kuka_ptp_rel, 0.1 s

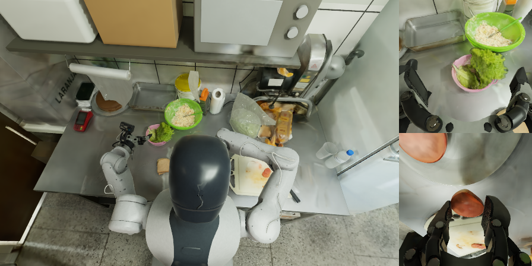R joints 14 -59 -19 -96 -1 -6 74, 400 -110 78, 0 0 -100, 95 -30 0, 47. L joints 83 -83 -123 -127 50 -33 -62, 457 344 255, 93 -27 -26, -28 -96 -2, 121. Camera -81 -15 1167, 51 3 -86, 7 -100 1

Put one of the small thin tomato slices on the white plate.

R: PTP_REL {A1 -0.92, A2 -4.91, A3 0.72, A4 4.22, A5 0.70, A6 0.94, A7 0.34}
R: GRIP(44.7)
